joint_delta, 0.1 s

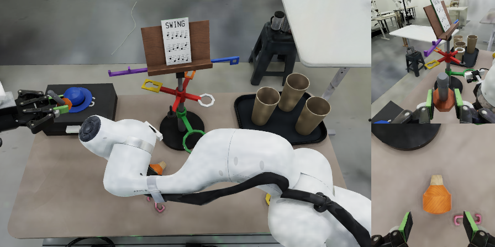R joints 35 36 34 -81 -33 97 121, 388 129 100, 13 -27 -95, -72 -68 10, 84. L joints -50 -67 47 -152 -17 148 66, 445 321 390, 49 -82 -31, -86 -51 0, 34. Camera -1 -8 982, 54 0 -84, -2 -100 -1

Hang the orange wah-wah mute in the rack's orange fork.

R503504499504502498506499 L500500500500500500500466
